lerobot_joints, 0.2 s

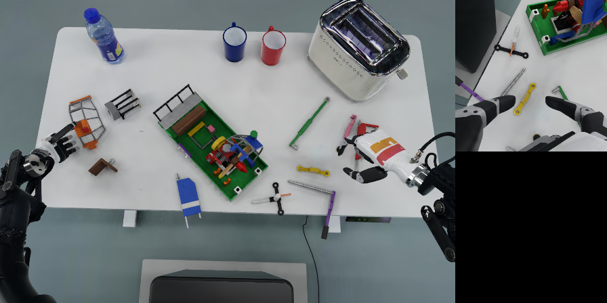R joints 92 -72 -27 88 -62 3 26, 411 -273 224, -3 55 -84, 90 38 22, 31, tips -8 105 205, -9 159 208, -16 119 145, -37 123 145, -55 128 144. L joints -45 37 -33 -35 -7 6 33, 536 443 60, 79 -58 -18, 16 48 -86, 6, tips -16 130 182, -10 166 180, 1 134 131, 21 141 129, 39 150 128. Camera 182 -12 1023, 29 1 -96, 4 -100 0
{"right_j1.pos": 91.9, "right_j2.pos": -71.8, "right_j3.pos": -26.7, "right_j4.pos": 88.4, "right_j5.pos": -62.0, "right_j6.pos": 3.4, "right_j7.pos": 25.5, "right_grip.pos": 30, "right_thumb_x.pos": -7.6, "right_thumb_y.pos": 105.0, "right_thumb_z.pos": 204.6, "right_index_x.pos": -8.9, "right_index_y.pos": 159.3, "right_index_z.pos": 208.5, "right_middle_x.pos": -16.1, "right_middle_y.pos": 119.1, "right_middle_z.pos": 144.9, "right_ring_x.pos": -36.5, "right_ring_y.pos": 123.4, "right_ring_z.pos": 144.8, "right_little_x.pos": -55.0, "right_little_y.pos": 128.1, "right_little_z.pos": 144.2, "left_j1.pos": -45.2, "left_j2.pos": 37.5, "left_j3.pos": -33.4, "left_j4.pos": -35.4, "left_j5.pos": -7.3, "left_j6.pos": 6.3, "left_j7.pos": 33.3, "left_grip.pos": 7, "left_thumb_x.pos": -16.4, "left_thumb_y.pos": 130.2, "left_thumb_z.pos": 181.8, "left_index_x.pos": -10.2, "left_index_y.pos": 165.5, "left_index_z.pos": 180.1, "left_middle_x.pos": 1.1, "left_middle_y.pos": 134.2, "left_middle_z.pos": 130.9, "left_ring_x.pos": 20.6, "left_ring_y.pos": 141.0, "left_ring_z.pos": 129.4, "left_little_x.pos": 38.6, "left_little_y.pos": 150.0, "left_little_z.pos": 128.4}

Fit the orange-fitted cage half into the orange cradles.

{"right_j1.pos": 91.9, "right_j2.pos": -71.8, "right_j3.pos": -26.7, "right_j4.pos": 88.4, "right_j5.pos": -62.0, "right_j6.pos": 3.4, "right_j7.pos": 25.5, "right_grip.pos": 35, "right_thumb_x.pos": -7.6, "right_thumb_y.pos": 105.2, "right_thumb_z.pos": 204.5, "right_index_x.pos": -8.9, "right_index_y.pos": 159.2, "right_index_z.pos": 208.5, "right_middle_x.pos": -16.1, "right_middle_y.pos": 119.1, "right_middle_z.pos": 144.8, "right_ring_x.pos": -36.5, "right_ring_y.pos": 123.4, "right_ring_z.pos": 144.8, "right_little_x.pos": -55.0, "right_little_y.pos": 128.1, "right_little_z.pos": 144.2, "left_j1.pos": -45.0, "left_j2.pos": 37.3, "left_j3.pos": -33.4, "left_j4.pos": -35.5, "left_j5.pos": -7.3, "left_j6.pos": 6.5, "left_j7.pos": 33.1, "left_grip.pos": 0, "left_thumb_x.pos": -16.4, "left_thumb_y.pos": 130.2, "left_thumb_z.pos": 181.8, "left_index_x.pos": -10.2, "left_index_y.pos": 165.5, "left_index_z.pos": 180.1, "left_middle_x.pos": 1.1, "left_middle_y.pos": 134.2, "left_middle_z.pos": 130.9, "left_ring_x.pos": 20.6, "left_ring_y.pos": 141.0, "left_ring_z.pos": 129.4, "left_little_x.pos": 38.6, "left_little_y.pos": 150.0, "left_little_z.pos": 128.4}
